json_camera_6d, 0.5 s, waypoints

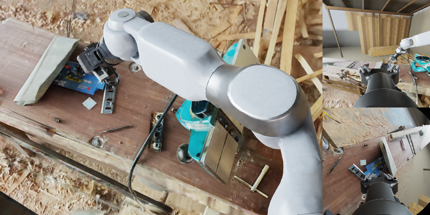R -199 -103 1041, -45 15 88, -55 -82 -14, 19. L -383 68 728, 16 -74 65, 99 15 -7, 90. Camera 941, 0 -44 -90
{"right": {"position": [-0.199, -0.103, 1.041], "rotation": [-0.701, 0.550, -0.453, -0.551, -0.822, -0.145], "gripper": 0.019}, "left": {"position": [-0.383, 0.068, 0.728], "rotation": [0.043, -0.652, -0.757, 0.986, 0.152, -0.075], "gripper": 0.090}}

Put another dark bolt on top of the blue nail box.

{"right": {"position": [-0.130, -0.070, 1.035], "rotation": [-0.943, 0.065, -0.327, -0.137, -0.969, 0.204], "gripper": 0.018}, "left": {"position": [-0.383, 0.068, 0.728], "rotation": [0.043, -0.652, -0.757, 0.986, 0.152, -0.075], "gripper": 0.090}}
